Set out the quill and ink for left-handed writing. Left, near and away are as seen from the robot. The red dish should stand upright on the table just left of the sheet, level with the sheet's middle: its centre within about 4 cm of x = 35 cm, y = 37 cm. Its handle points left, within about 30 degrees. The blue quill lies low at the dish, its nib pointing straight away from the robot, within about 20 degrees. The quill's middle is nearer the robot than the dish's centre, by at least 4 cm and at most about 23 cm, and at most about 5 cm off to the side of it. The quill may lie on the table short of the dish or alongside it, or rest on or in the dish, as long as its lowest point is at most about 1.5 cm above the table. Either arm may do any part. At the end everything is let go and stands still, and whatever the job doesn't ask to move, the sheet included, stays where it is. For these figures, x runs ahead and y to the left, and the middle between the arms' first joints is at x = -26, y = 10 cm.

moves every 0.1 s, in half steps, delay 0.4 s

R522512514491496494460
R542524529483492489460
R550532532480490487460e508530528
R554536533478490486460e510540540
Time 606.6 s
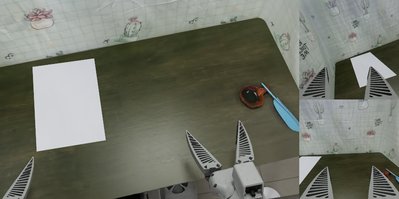C567 R538675305483537591598501518119e601622161 L413670286486534593595531503119e453637127

R551524534482494489460
R549524536483492489484
R549528538482490487500
R547526536482490487500e528514577
R545524536482490489500e528508581
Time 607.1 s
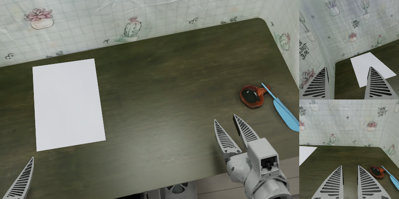C567 R550682312481554582597495525027e604626169 L413670286486534593595531503119e453637127

R552522541482490489500
R549522538482490487500
R547524538482490487500
R549526538480490487500
R547522536482492489500
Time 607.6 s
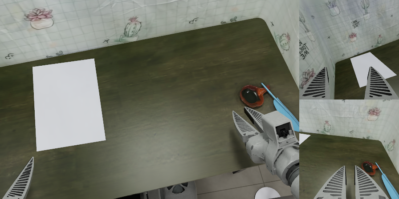C567 R563689321481568570594491534025e611627188 L413670286486534593595531503119e453637127

R547520538482492489500
R552524541480490487500
R550520540484490487500
R549520538484490487500
R549526534480492487500
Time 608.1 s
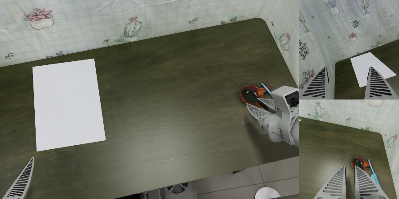C567 R575696329483581556590489542025e616620208 L413670286486534593595531503119e453637127

R546526532480492489500
R527494537493494493500
R524474552499496496500e490520551
R525470557499496496500
R523468556501496496500
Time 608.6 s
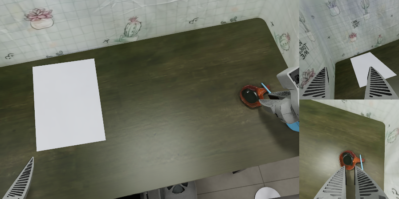C567 R587704334488591540585489551025e615615225 L413670286486534593595531503119e453637127

R520466554501496496500e489514547
R514462551503498496500
R502470541
R504482527502500500500
R508498511498498498500
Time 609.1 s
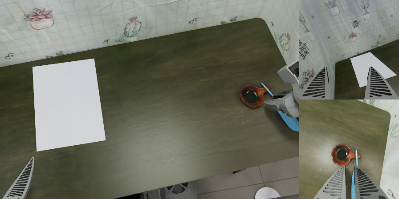C567 R595709337492595530582489556025e612619235 L413670286486534593595531503119e453637127

R504494513e490520515
R506496513498500500500e490522515
R504508503
R501496508
R501494506
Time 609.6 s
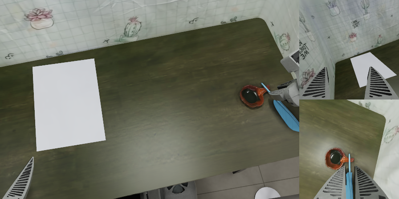C567 R596705344494595531581487557025e610622241 L413670286486534593595531503119e453637127

hold
hold
hold
R496516497500498498500
R493534495500496498500
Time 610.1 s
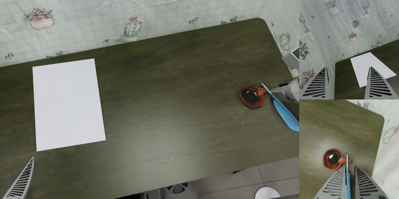C567 R597706344493595529581488557025e609624242 L413670286486534593595531503119e453637127

R495538495
R499530496
R502526498
R502528498e490528500
R502520498498500500495e492522501
R495512493498500502495
R501502496498500500490
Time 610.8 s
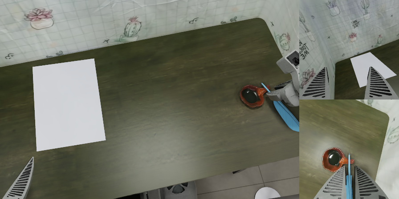C567 R596712344493595530580488558025e608627242 L413670286486534593595531503119e453637127

R502498500500500500490
R502498500500500500492
R502498500500502500495
R502500500500500500495
hold
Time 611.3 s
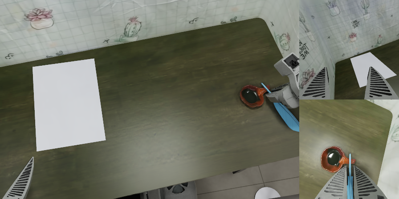C567 R596715343493596529580488559011e607630242 L413670286486534593595531503119e453637127

hold
hold
R500486498500500500505
R500472498
R498466498
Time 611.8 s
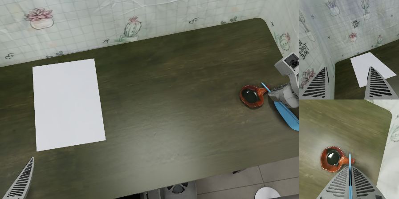C567 R596714344493596529580488559004e608629242 L413670286486534593595531503119e453637127

R498466498
R497474504
R499486504e498504502
R498494502
R496502497
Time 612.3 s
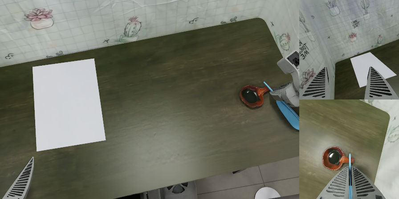C567 R596709343493596528580488559004e608627242 L413670286486534593595531503119e453637127

R497504495
hold
hold
hold
hold
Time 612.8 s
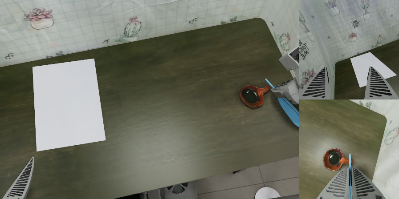C567 R596707344493595529580488559004e608627242 L413670286486534593595531503119e453637127

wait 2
R472500498500502502500
R442500493499504504500
R450498496
R448496496499502504500
R436494494499504504500
R420496493499504506500
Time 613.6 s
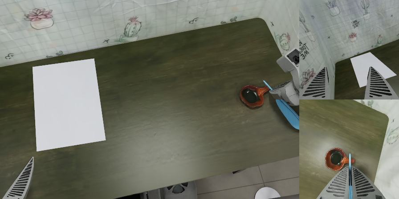C567 R593708342493596528581489558004e608628243 L413670286486534593595531503119e453637127

R461486506
R466478513502504498500e502470523
R443490499500504502500
R435476512504506503500
R458484510
